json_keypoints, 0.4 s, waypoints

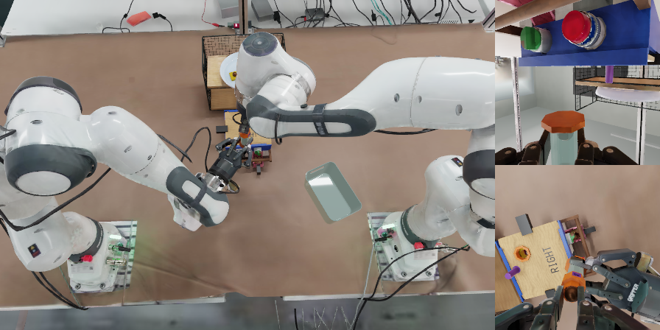R 294 10 268, 3 10 -99, -96 28 0, 17. L 299 12 182, 82 -57 0, 57 82 -1, 27. Camera -185 17 1055, 40 -1 -91, -4 -100 -1
{"right": {"points": [291.0, -2.1, 387.4, 312.0, 5.1, 268.0, 276.5, 15.3, 268.1]}, "left": {"points": [200.7, 79.8, 182.2, 312.9, 31.2, 182.2, 286.1, -7.7, 182.4]}}

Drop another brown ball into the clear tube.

{"right": {"points": [292.8, -0.1, 390.4, 305.6, 8.6, 271.0, 286.4, 14.3, 271.1]}, "left": {"points": [200.2, 80.6, 182.5, 304.6, 20.6, 182.3, 293.2, 4.1, 182.3]}}
